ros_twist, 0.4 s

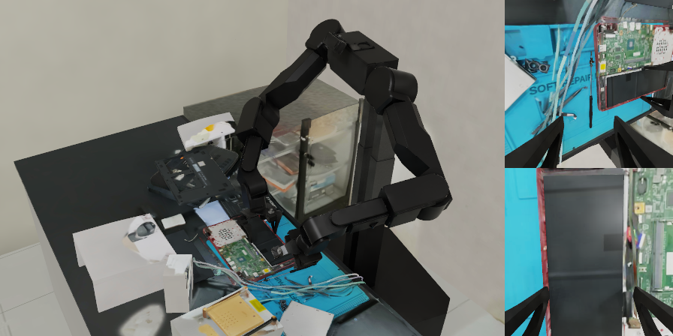R 406 185 39, -5 34 -94, 99 14 0, 87. L 404 425 148, 17 -43 -89, 7 -89 44, 51. Camera 915 1483 1259, -28 -78 -56, -94 34 0

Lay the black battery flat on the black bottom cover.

right_twist: {linear: {x: 0.001, y: 0.000, z: -0.001}, angular: {x: 0.00, y: 0.00, z: 0.00}}
right_gripper: {position: 0.089}
left_twist: {linear: {x: 0.000, y: 0.000, z: 0.000}, angular: {x: 0.00, y: 0.00, z: 0.00}}
left_gripper: {position: 0.052}
